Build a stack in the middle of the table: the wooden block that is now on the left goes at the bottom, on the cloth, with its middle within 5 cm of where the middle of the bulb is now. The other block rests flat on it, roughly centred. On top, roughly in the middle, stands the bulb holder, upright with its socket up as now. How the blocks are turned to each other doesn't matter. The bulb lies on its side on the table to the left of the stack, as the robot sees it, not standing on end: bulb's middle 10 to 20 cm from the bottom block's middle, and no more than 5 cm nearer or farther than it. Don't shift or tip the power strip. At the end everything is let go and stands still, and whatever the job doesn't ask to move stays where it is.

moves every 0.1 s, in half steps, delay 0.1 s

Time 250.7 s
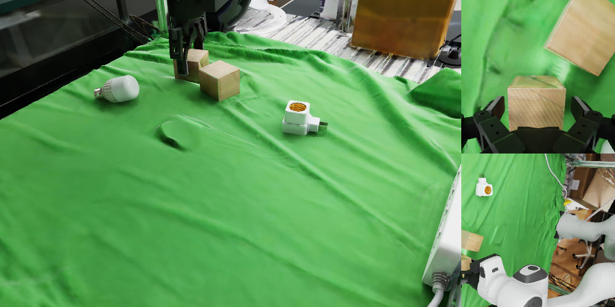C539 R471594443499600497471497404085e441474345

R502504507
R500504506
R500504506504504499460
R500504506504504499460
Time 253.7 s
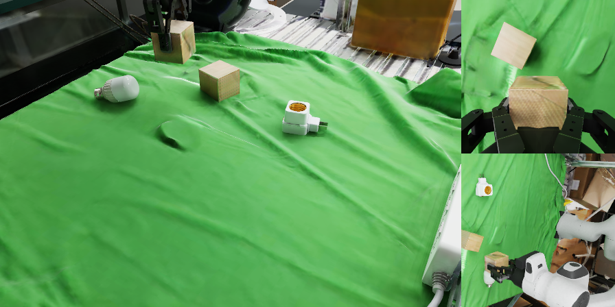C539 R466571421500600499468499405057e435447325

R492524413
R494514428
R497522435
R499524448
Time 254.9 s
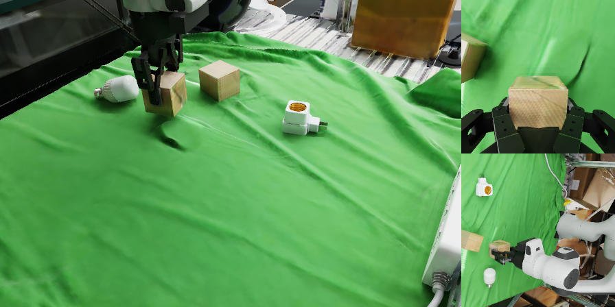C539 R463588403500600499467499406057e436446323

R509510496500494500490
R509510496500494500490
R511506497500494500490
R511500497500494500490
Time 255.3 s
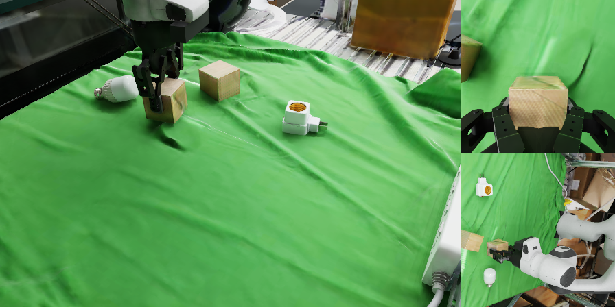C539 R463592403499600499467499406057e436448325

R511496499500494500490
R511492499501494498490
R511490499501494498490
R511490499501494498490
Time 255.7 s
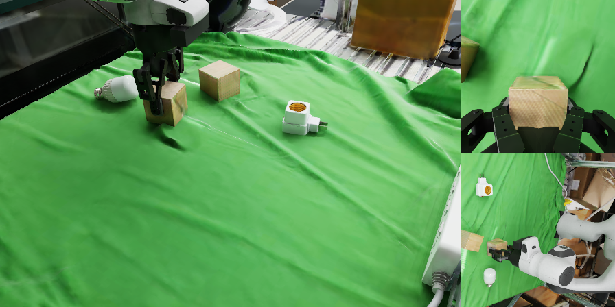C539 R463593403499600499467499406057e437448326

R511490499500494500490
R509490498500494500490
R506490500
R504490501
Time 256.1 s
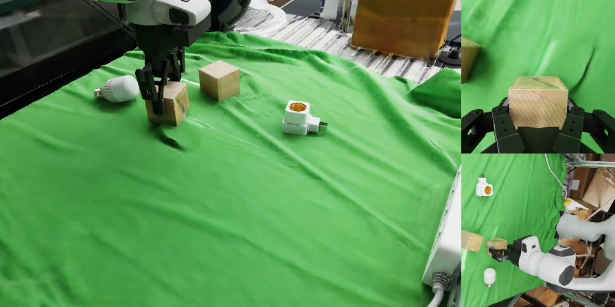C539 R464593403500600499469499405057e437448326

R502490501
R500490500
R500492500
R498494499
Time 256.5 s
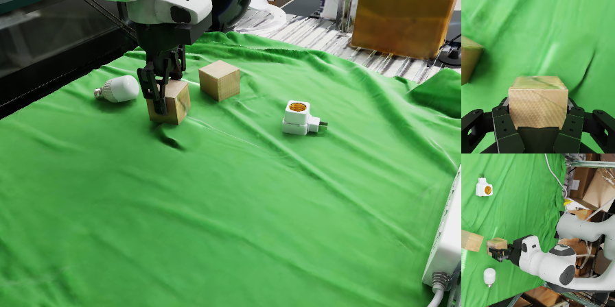C539 R464592403500600500470500405057e437448325

R497498497
R497500497
R497500497
hold
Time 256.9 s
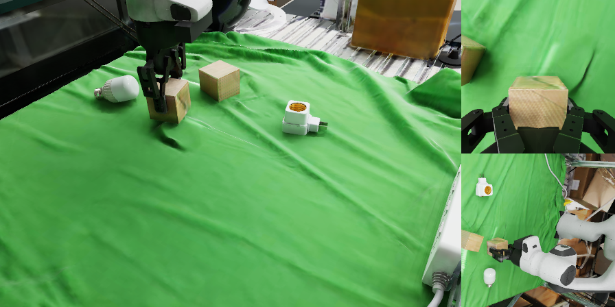C539 R464591403500600500470500405057e437448325

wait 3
R499506504
R500514506
R502520509
R504526509
R504528509
R503530511
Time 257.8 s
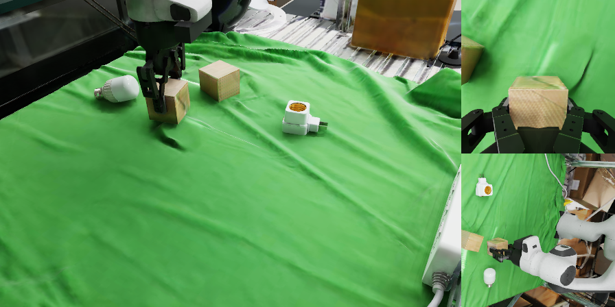C539 R464592402500600499470499405057e437448325

R503530511
R503528513
R504524516502500499529
R504522516502500499529
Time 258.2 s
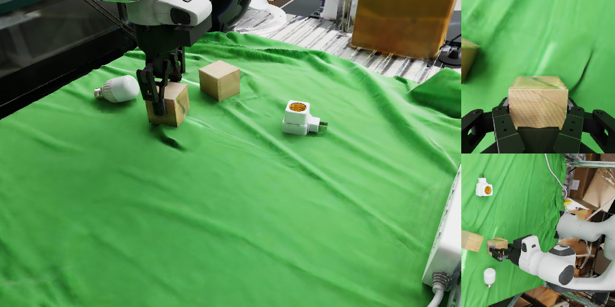C539 R464593402499600498470498405057e437448326

R504522516502500499529
R505520514502500499521
R502518509500500500509
R501512504
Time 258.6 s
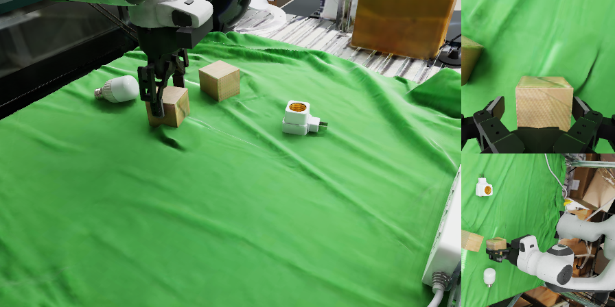C539 R464594403500600499470499405085e437450327

R499506502
hold
R501496498
R499494498
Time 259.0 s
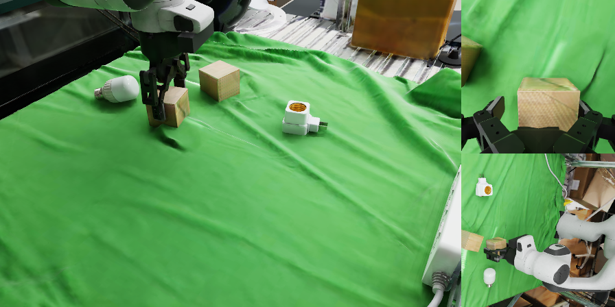C539 R464596404500600499470499405085e438451328

R499494498
R499494496
R498466491
R495438486
R499396489500502500500
R501364490500504500500
R519376505500516500500
R536402520498528499500
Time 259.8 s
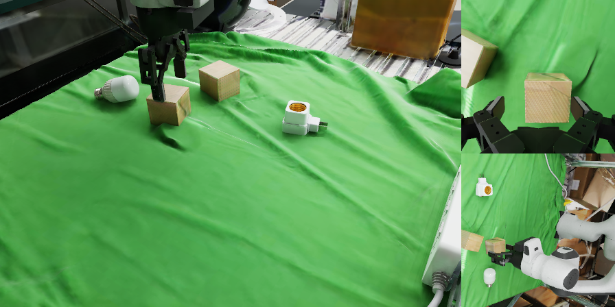C539 R465584406500600500470500405085e436446323

R543440526498532501500
R553474541495538503500
R561496551497542503500
R554510552497538503500
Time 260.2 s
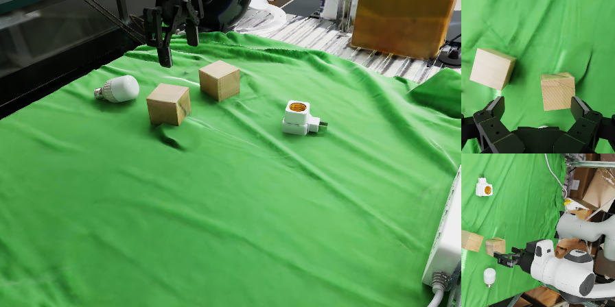C539 R472572411501600501456502410085e435444320

R552522553495536503500
R547526550495532503500
R541524546495530503500
R535520540497526503500
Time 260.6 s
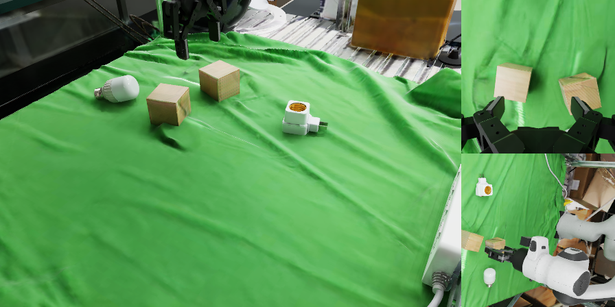C539 R480573418501600501442501418085e438448325

R525514530497520503500
R519514522497516503500
R514514516497516503500
R513516514497514503500
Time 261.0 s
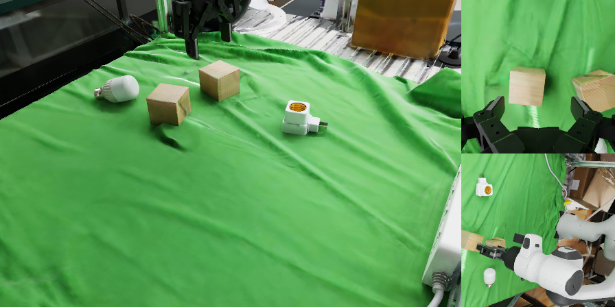C539 R484575423501600501436501423085e440453329

R513516514497514503500
R513516514497512503500
R515516512497512503500
R513516512497512503500
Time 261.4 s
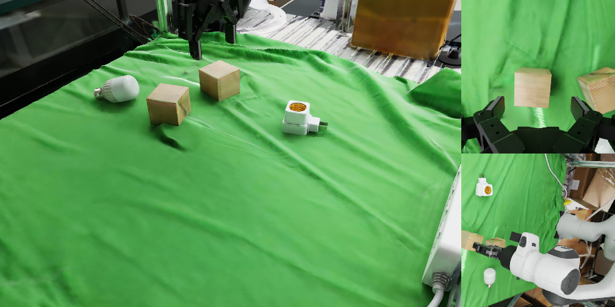C539 R485577425501600501433501426085e441455331

R511512507496510501500
R507508504496508501500
R503504503498508501500
R502502501498506501500
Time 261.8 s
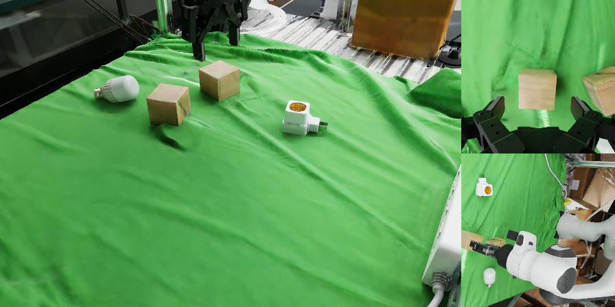C539 R487579426501600501431501428085e442456332

R500502500498506501500
R500502500498506501500
hold
hold
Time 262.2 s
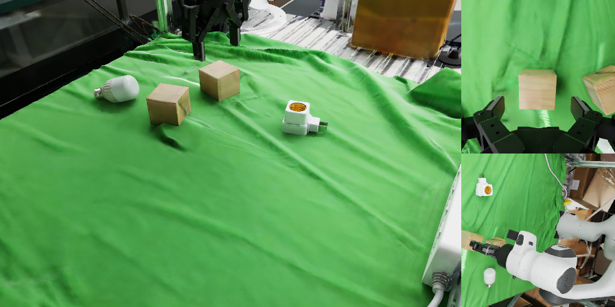C539 R487578426500600500430500429085e442457332

hold
hold
hold
R501524504
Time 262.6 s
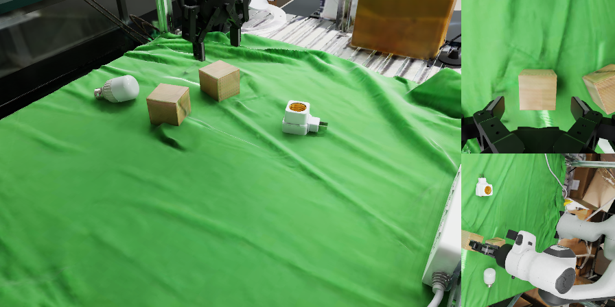C539 R487579426500600500429500430085e442457333

R504548507
R504564507
R506574508
R506568510
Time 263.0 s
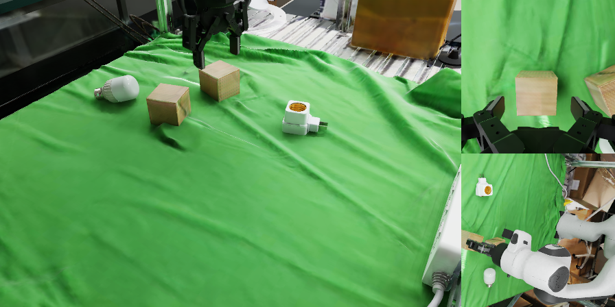C539 R486584426499600498429498430085e442460335

R506558510
R504540509
R504528509
R502514509
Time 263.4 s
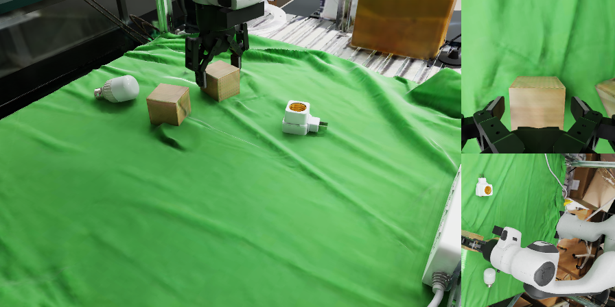C539 R487594426500600498429498430085e444465339

R502506507
R500502506
R501500504
R501500504504500501460
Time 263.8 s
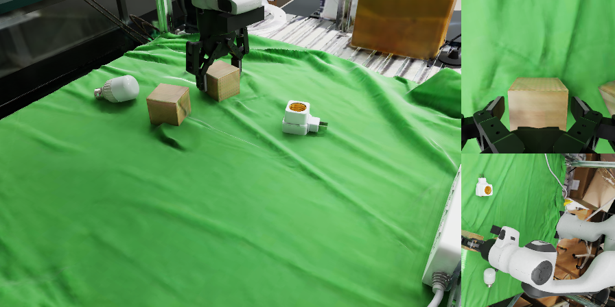C539 R487595426500600498429498430085e444466339

R501500504504500501460
R501500504504500499460
R501500504504500499460
R499502502502500499460
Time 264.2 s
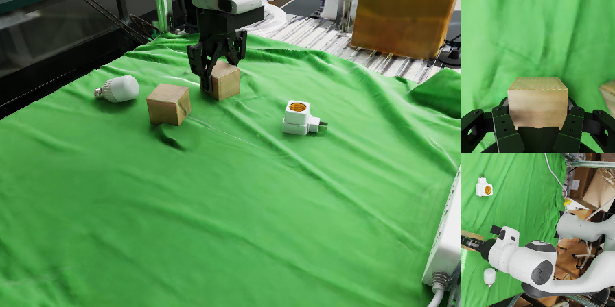C539 R487595426500600498428499430057e444466339

R499500502502500501460
R498500499502500501460
hold
hold
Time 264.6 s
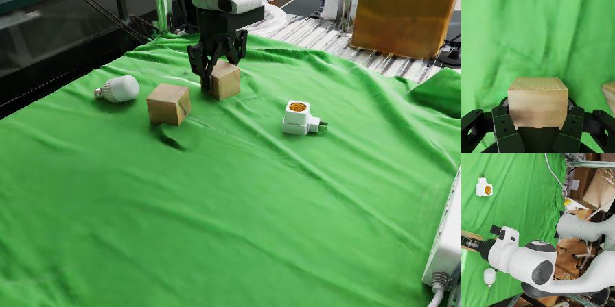C539 R487595427500600499428499430057e444466339

R499502498
R499502496
R498476493
R496450491
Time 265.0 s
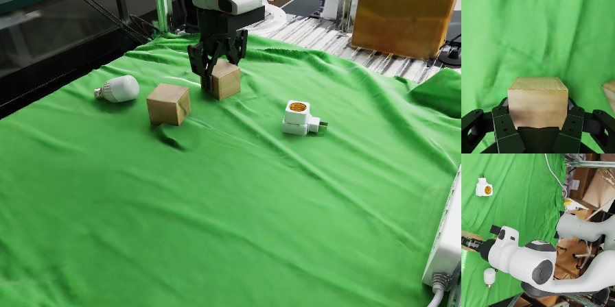C539 R487595427500600500428500430057e444466339

R488408484
R480366474
R460344450
R460374448
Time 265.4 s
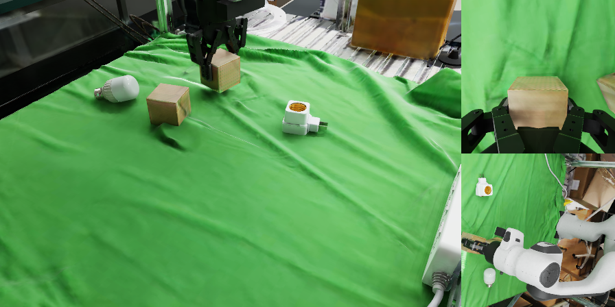C539 R487587428500600501428501430057e443462336

R446382432
R436416421494500498490
R429438411494500498490
R426450406494500498490
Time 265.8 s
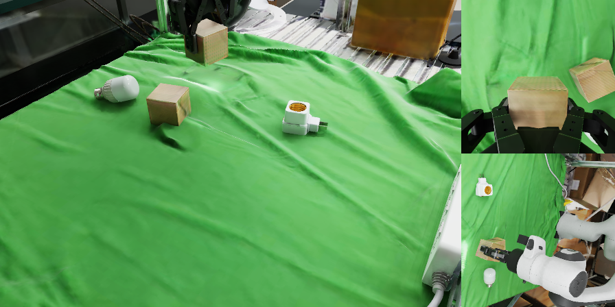C539 R480572422499600502428500430057e438450327

R430474407495498497490
R440490416
R449502426497498495490
R461504438
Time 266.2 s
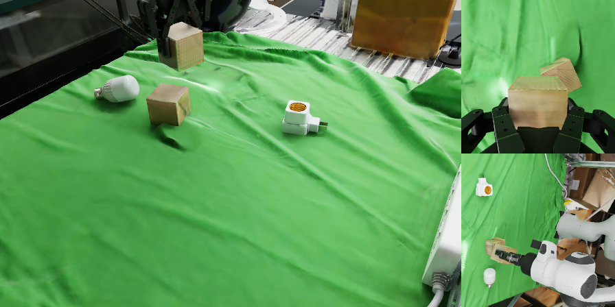C539 R470571411497600500428498430057e434443320

R473498453
R485498465500500494490
R490498475500500494490
R495500480
